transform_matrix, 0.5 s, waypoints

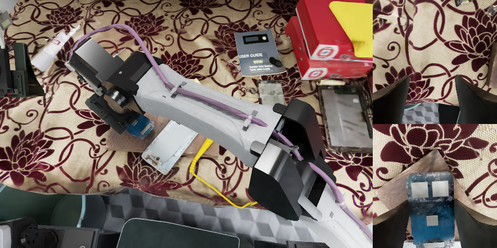R 303 179 57, 28 43 -86, 82 -57 -2, 58. L 312 380 159, 55 1 -83, 1 -100 0, 61. Camera 54 -1 558, 43 5 -90, 5 -100 -3
right matrix: 0.498 0.820 0.283 0.303 0.698 -0.573 0.430 0.179 0.515 -0.016 -0.857 0.057; gripper: 0.058
left matrix: 0.833 0.014 0.553 0.312 0.014 -1.000 0.005 0.380 0.553 0.003 -0.833 0.159; gripper: 0.061

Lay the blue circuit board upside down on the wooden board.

right matrix: 0.468 0.837 0.283 0.300 0.715 -0.547 0.436 0.185 0.520 -0.001 -0.854 0.042; gripper: 0.018
left matrix: 0.833 0.014 0.553 0.312 0.013 -1.000 0.005 0.380 0.553 0.003 -0.833 0.159; gripper: 0.060
